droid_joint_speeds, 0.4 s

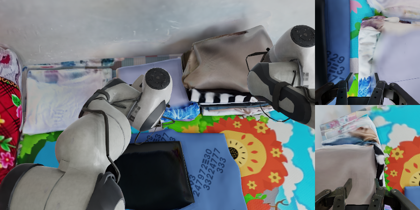R joints -1 25 0 -102 -2 143 98, 730 -316 209, 27 -4 -96, -96 11 -27, 53. L joints -11 36 -10 -100 21 148 -130, 675 69 94, 24 3 -97, 97 8 24, 52. Camera 120 83 1106, 51 -2 -86, -5 -100 0

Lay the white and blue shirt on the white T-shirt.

[0.00, 0.00, 0.00, 0.00, 0.00, 0.00, 0.00, 0.41, -0.02, 0.06, 0.01, 0.02, 0.02, 0.03, 0.00, 0.41]
